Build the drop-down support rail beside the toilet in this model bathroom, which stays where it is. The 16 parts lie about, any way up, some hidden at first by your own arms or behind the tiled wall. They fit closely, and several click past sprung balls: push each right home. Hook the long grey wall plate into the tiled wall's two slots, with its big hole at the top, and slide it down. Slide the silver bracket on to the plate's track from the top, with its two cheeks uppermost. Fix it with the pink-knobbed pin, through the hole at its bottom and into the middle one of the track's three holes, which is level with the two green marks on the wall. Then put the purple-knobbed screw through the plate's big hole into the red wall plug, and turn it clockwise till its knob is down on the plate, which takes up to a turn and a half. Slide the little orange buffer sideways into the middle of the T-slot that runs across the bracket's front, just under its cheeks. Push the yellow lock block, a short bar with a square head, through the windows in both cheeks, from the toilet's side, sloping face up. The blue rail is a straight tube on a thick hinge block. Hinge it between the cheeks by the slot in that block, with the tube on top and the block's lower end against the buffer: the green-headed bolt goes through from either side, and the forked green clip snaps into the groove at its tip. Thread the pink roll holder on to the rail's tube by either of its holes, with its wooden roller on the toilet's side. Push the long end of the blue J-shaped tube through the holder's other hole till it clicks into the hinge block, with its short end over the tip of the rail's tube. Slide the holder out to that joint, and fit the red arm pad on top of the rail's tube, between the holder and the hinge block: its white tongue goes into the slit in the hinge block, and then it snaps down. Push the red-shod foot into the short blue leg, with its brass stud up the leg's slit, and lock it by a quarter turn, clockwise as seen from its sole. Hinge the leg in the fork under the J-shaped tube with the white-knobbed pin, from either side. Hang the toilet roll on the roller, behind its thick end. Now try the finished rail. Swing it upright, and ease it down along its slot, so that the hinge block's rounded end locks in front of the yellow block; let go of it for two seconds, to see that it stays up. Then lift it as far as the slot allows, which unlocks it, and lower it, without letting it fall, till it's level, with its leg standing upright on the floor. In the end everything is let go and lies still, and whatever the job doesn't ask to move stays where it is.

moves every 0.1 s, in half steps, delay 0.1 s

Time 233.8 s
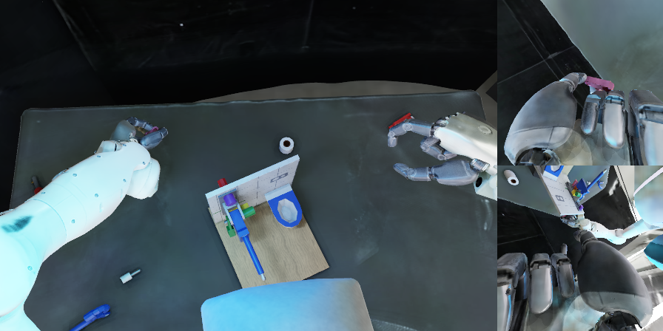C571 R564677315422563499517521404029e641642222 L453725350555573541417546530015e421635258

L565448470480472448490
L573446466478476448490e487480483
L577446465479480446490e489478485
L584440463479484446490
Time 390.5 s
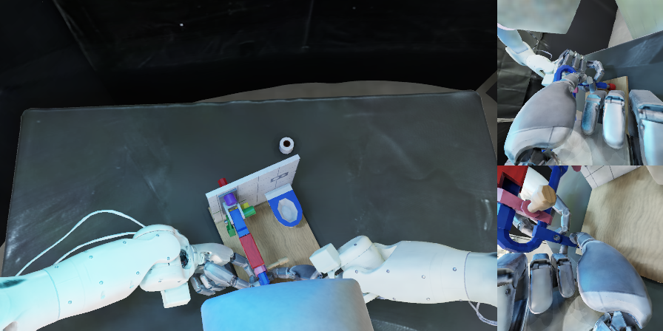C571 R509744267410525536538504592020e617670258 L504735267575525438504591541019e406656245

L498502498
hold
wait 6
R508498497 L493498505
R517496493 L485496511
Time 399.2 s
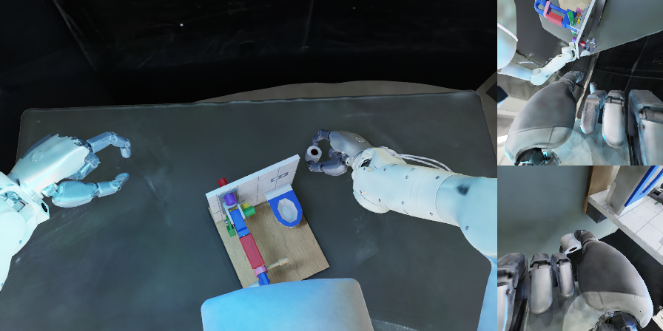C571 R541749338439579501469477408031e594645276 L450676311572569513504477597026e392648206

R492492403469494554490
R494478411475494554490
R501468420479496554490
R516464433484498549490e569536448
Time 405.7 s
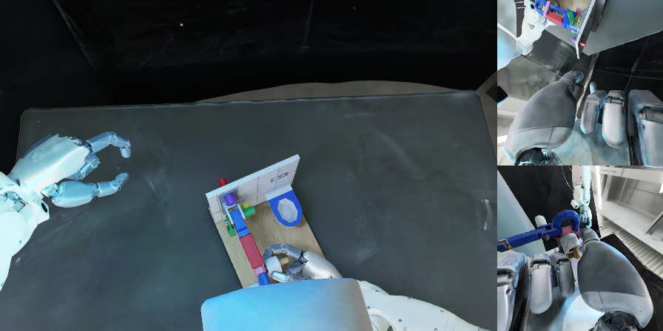C571 R513727273407463499528430434045e624691225 L450676311571569513505477597026e392648206

R532512501 L543484490513520517500
R542518502 L588508484522534528500
R544504506502500498500 L607528475525540530500
R541488510e520482480 L607542465526542528500
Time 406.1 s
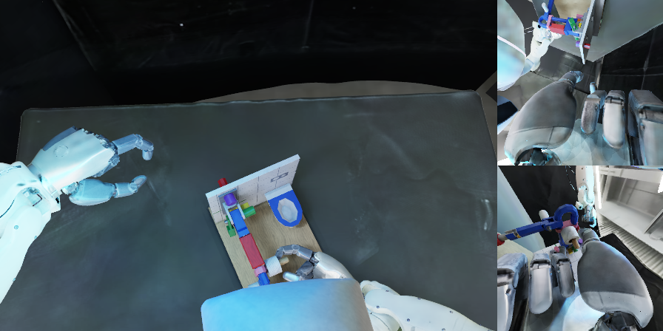C571 R520730274407463499528430434045e626688224 L462675309562578510525468591026e393646210

R554460529516496495500e527466484 L603550453524544524500
R566440544529494490500 L599552444524546522500
R565420560539492485500 L590556436522546520500
R559412565546488480500 L583558427521548518500
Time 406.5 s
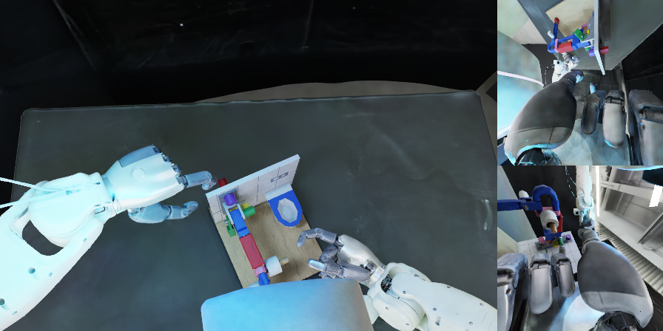C571 R532720281405469491527440425045e632680223 L484686298549587507559461570026e395645220

R553408565551488472500 L573558418521548514500
R549408563553488469500 L566558413519548512500
R547412558551490466500 L556562411515548509500
R547414558551494464500 L550566406511548507500
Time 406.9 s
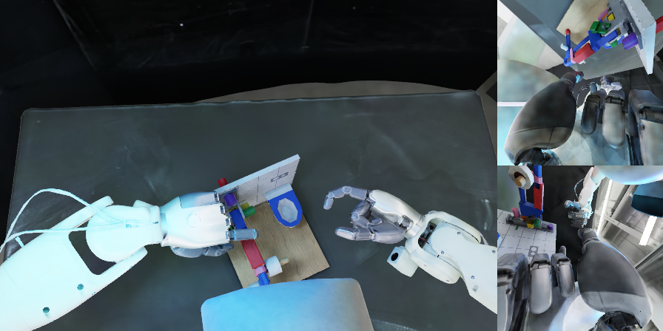C571 R543700294403496474526467409045e637666225 L498699280542591504583460538026e397645229

R547418554549498462500 L543564419508538503500
R550420553550500458500 L538564431506530501500
R552424549548504458500 L528548458502516500500
R556424549548508458500 L520532480500506498500
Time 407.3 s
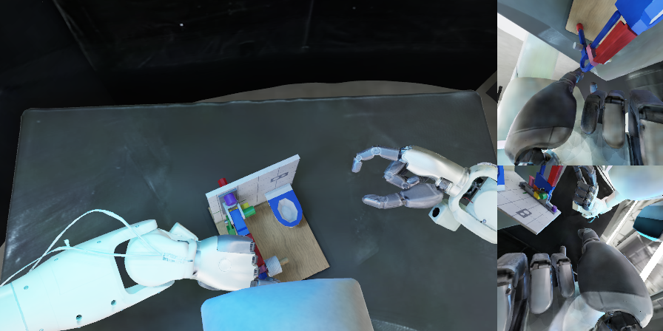C571 R553683306408534478521496402045e640656224 L507712265540591499591460513026e401647237

R550448543542508461500 L508514495
R547466536535508467500 L502504498e507486511
R530498521522506480500 Le507482511
R513522507511504493500
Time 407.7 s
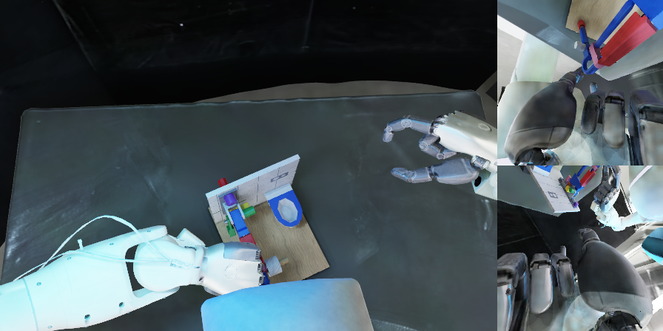C571 R563674314420561497518518403045e641650222 L509715263541591498591459511026e403647240

R504520500
R500506500
hold
hold
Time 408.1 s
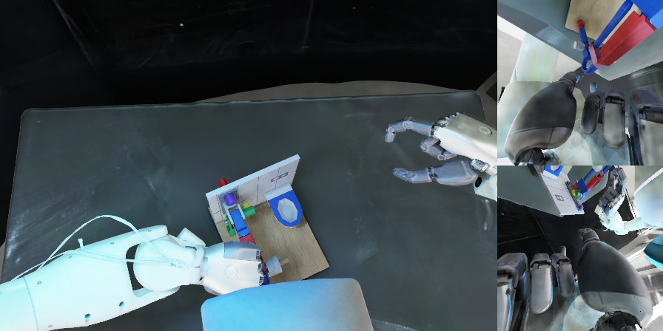C571 R564677315422562500517521404045e641650221 L509715263541591499591459511026e403646240

hold
hold
L506514501
L512530499
L510526497
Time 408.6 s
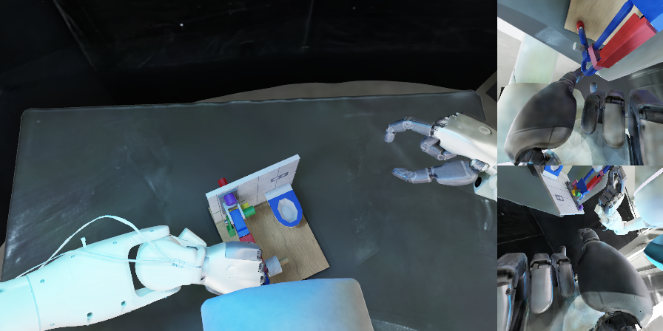C571 R564677315422562500517521404045e641650221 L510717263541591499591459511026e404647241

L508514499
L506510501
L504512498e511492515
L502508498e509490513
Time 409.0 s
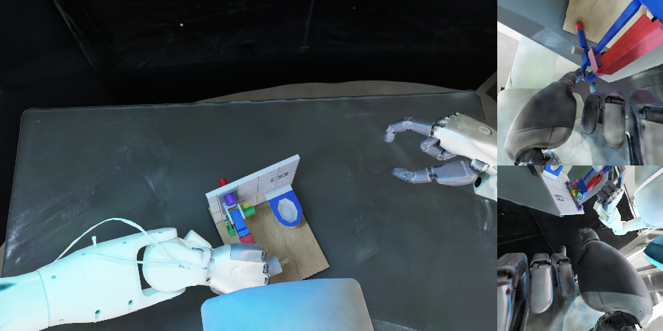C571 R564677315422562500517521404045e641650221 L511720263541591499591459512026e406648244

L502504500
L502502500500500500472
L500502500500500500472
L500500500500500500492
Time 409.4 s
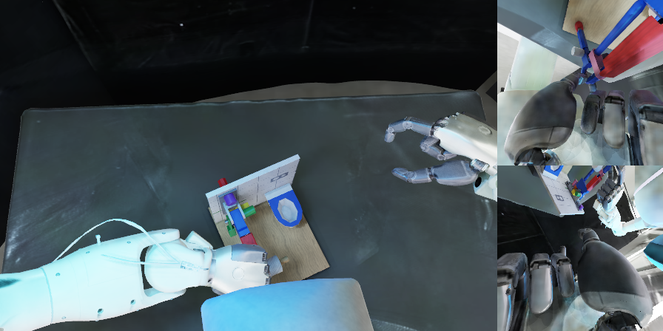C571 R564677315422562500517521404045e641650221 L512721263541591499591459511010e407647245

L500500500500500500492
L500500500500500500492
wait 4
L500496500
L500490500498498498492
L500478502497494494492
L500470502497492492492
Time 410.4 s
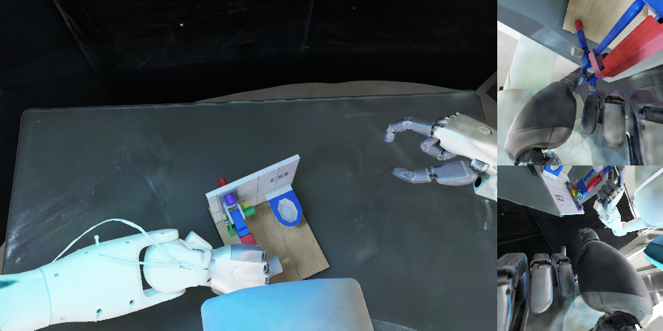C571 R564677315422562500517521404045e641650221 L511720263542591498590458513010e406647244

L500464504495490492492
L499460508495488490492
L497460510495486492492
L495460510493486491492
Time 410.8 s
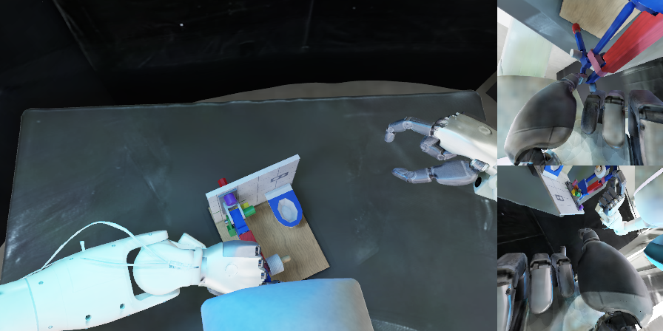C571 R564677315422562500517521404045e641650221 L511712264548588498586453522010e403646240

L495462514493486493492
L495462516493486493492
L492462517492488495492
L490464517492490497492
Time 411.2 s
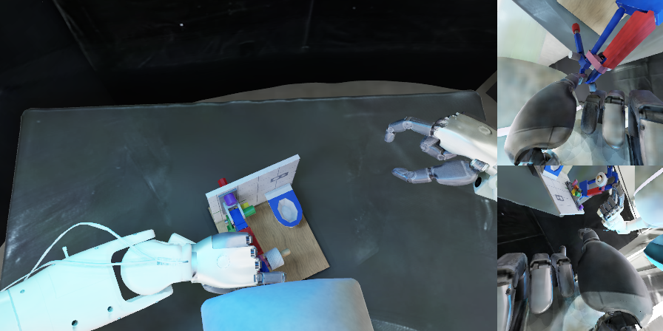C571 R564677315422562500517521404045e641650221 L510704267553585498580451534010e400645234

L490466519492488497492
L492468519492488495492
L492472519492492497492
L492478517494494499492
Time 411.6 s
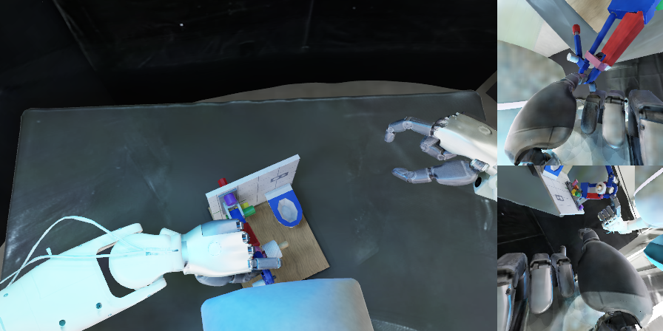C571 R564677315422562500517521404045e641650221 L509697271555583498576451543010e398644231

L495486512496494500492
L495492508
L498496504
hold
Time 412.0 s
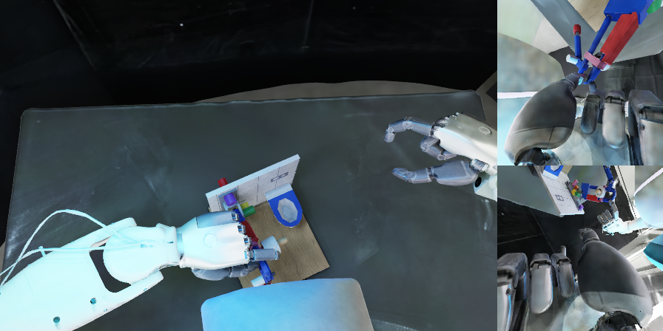C571 R564677315422562500517521404045e641650221 L508694273555583497574452547010e398643230

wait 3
L500496504498498500492
L497494506
L495486514496496500492
L490480519492494499492
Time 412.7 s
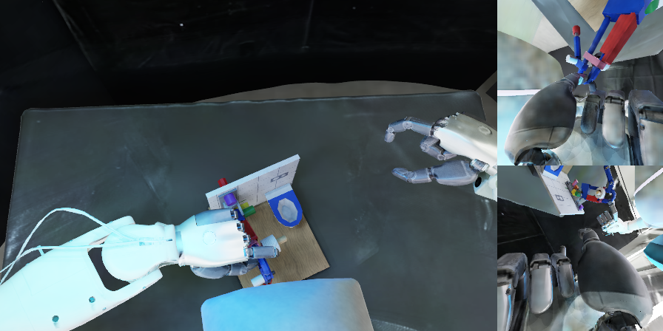C571 R564677315422562500517521404045e641650221 L507693274556583497574453549010e398643229

L488476525490492499492
L488474527490492501492
L485476531490494501492
L485478531490494501492
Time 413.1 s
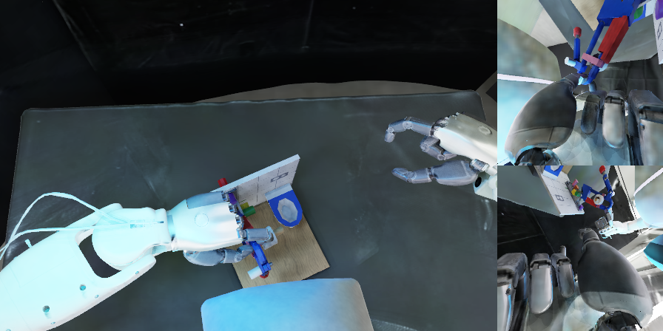C571 R564677315422562500517521404045e641650221 L505688280556583493571457556010e398641229

L485482533490494501492
L485484533490494501492
L485486535490492501492
L485488537488490503492
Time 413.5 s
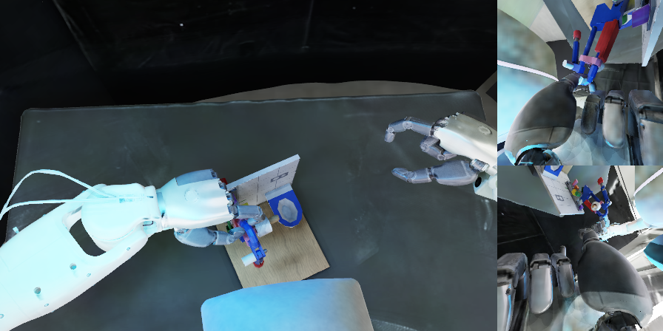C571 R564677315422562500517521404046e641650221 L501684287556582490568462563010e398640230

L485490535488492503492
L485492535490494503492
L485496531490494503492
L488498525492496503492
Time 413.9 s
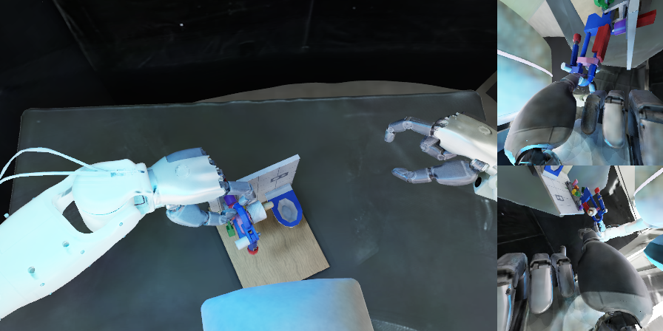C571 R564677315422562500517521404046e641650221 L498682294555583486565469570010e400638233

L492498517494498503492
L497498510
L500500504
hold
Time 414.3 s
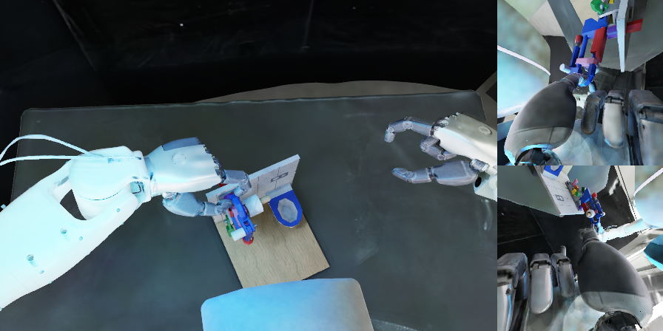C571 R564677315422562500517521404046e641650221 L496682298553583483564473572010e401638235

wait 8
L500502500
L500504500
L500506500
L500508498
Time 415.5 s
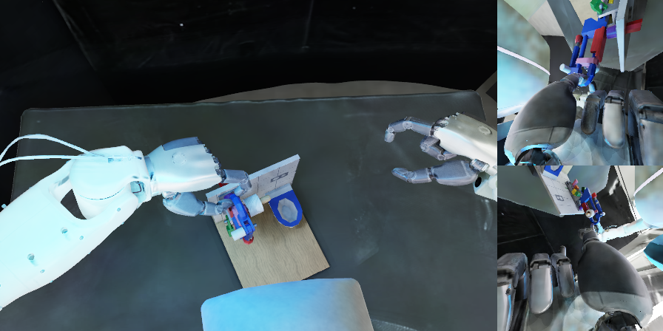C571 R564677315422562500517521404046e641650221 L497682298553583483564473572010e401638235

L500510500
L500510500
L500508500
L500508500
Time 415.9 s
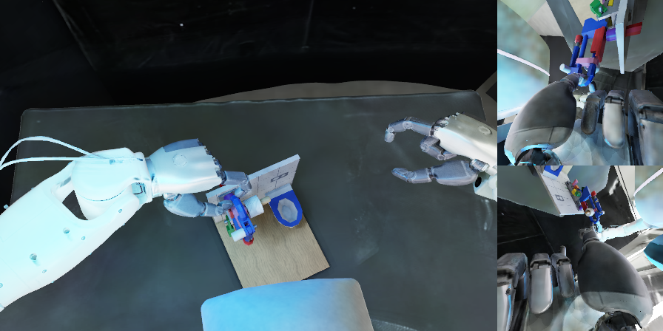C571 R564677315422562500517521404046e641650221 L497684298553583483564473572010e401638235

L500506496
L503504494502500500492
L503502492504502500492
L503502492
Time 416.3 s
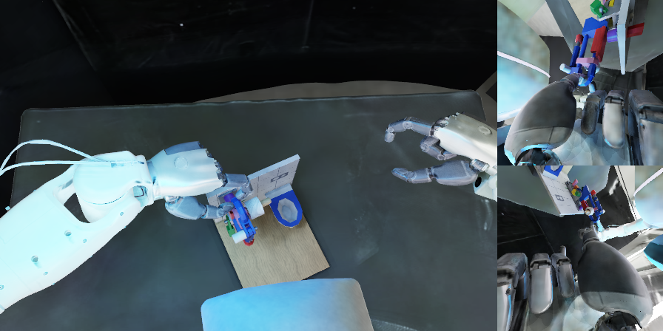C571 R564677315422562500517521404046e641650221 L497685297553583484564472571010e401638235

L500502496
hold
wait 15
L500500500500500498520
L500500500500500498520
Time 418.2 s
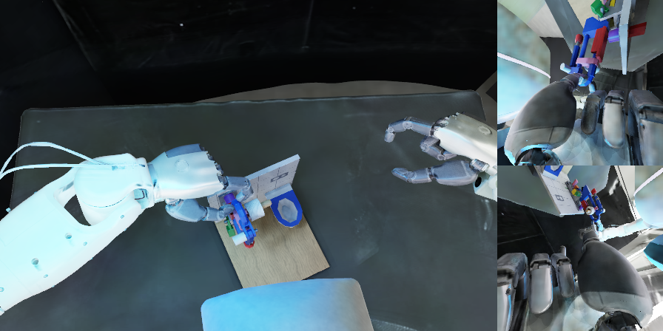C571 R564677315422562500517521404046e641650221 L497685296553583484565472571011e400639234

L500498500500500500514
hold
hold
hold
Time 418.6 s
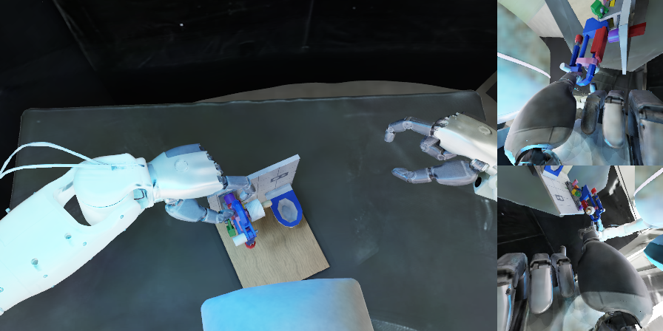C571 R564677315422562500517521404046e641650221 L497685296553583484565472571025e400638234

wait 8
L496492502
L490486503
L482474504
L475464506
L484476505
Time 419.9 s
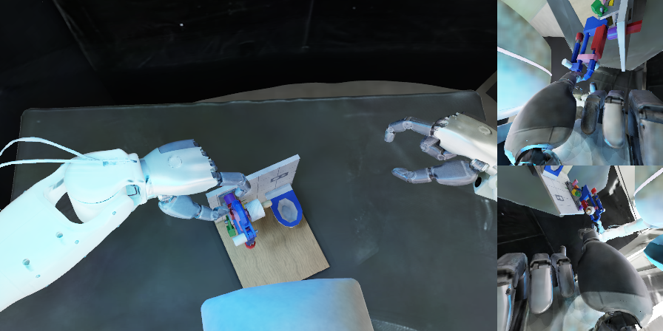C571 R564677315422562500517521404046e641650221 L494681297554583484565472571025e400638233

L496494502
hold
hold
hold
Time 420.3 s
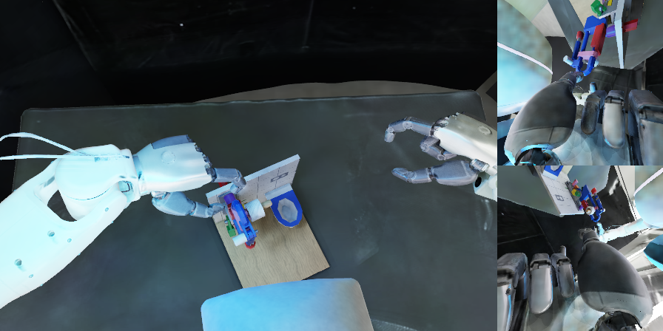C571 R564677315422562500517521404046e641650221 L493679297554583485565472571025e399638232

hold
hold
hold
hold
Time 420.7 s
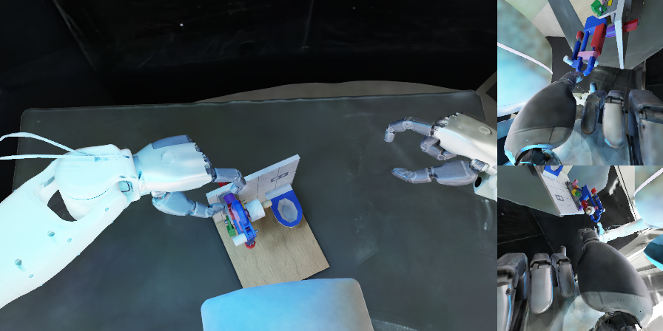C571 R564677315422562500517521404046e641650221 L493679297554583484565472571025e399638232

hold
hold
hold
hold
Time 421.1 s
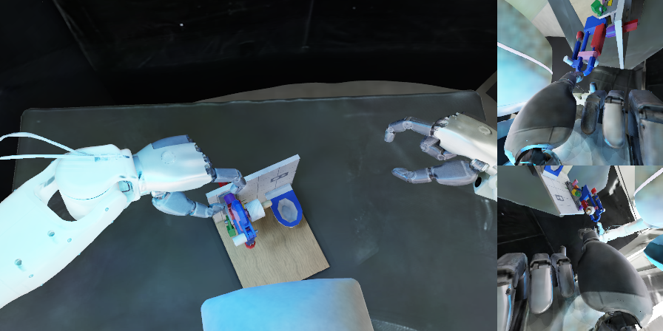C571 R564677315422562500517521404046e641650221 L493679297554583484565472571025e399638232

hold
hold
hold
hold
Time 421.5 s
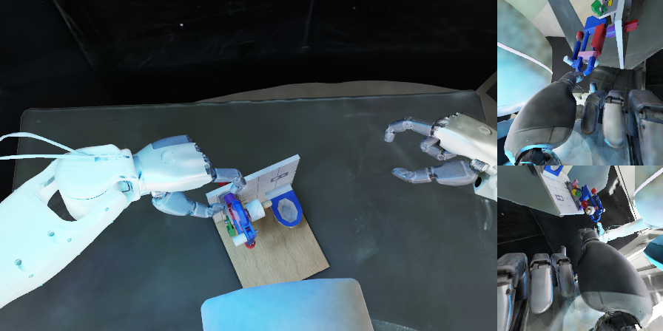C571 R564677315422562500517521404046e641650221 L493679297554583484565472571025e399638232

hold
hold
hold
hold
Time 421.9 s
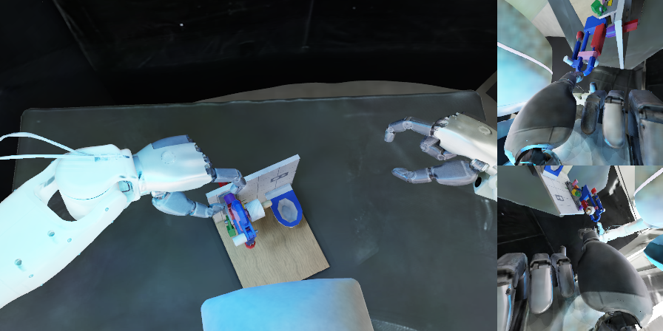C571 R564677315422562500517521404046e641650221 L493679297554583484565472571025e399638232

hold
hold
hold
L506508499502496502500
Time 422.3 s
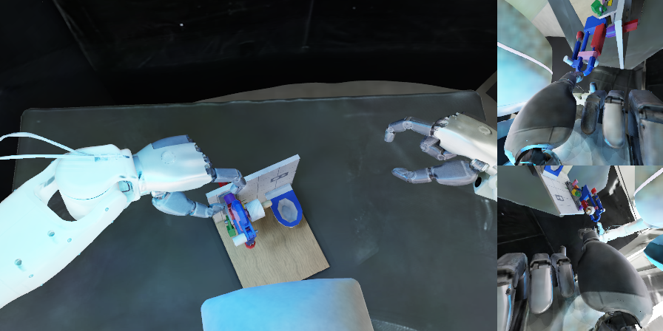C571 R564677315422562500517521404046e641650221 L493679297554583484565472571025e399638232

L510516497503492506500
L512520497503490506500
L514520497501490506500
L510516499502494504500
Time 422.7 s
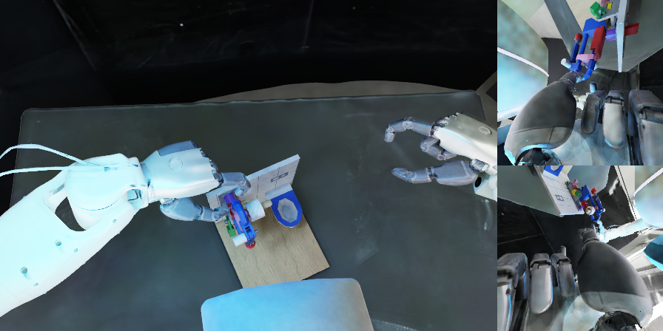C571 R564677315422562500517521404046e641650221 L496682297551585489561473574025e399638231

L506512499
L506510499
L506510501
L504508500
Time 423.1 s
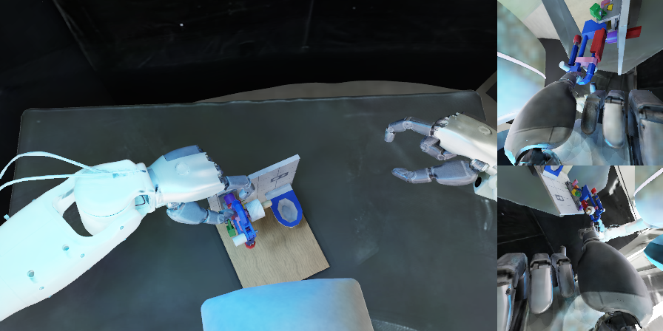C571 R564677315422562500517521404046e641650221 L497685296550586490561473575025e399638232

L502506500
L502502500500500500473
L502500500500500500473
L500500500500500500492
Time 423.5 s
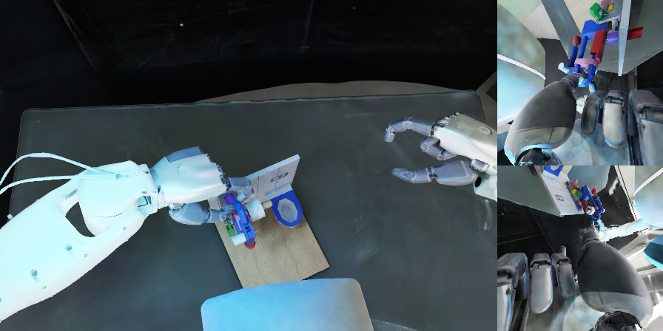C571 R564677315422562500517521404046e641650221 L498685296550586490561474575010e400638233

L500500500500500500492
L500500500500500500492
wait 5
L500498502
L498496504498498502492
L497492508
L497490512496498502492
L497488508
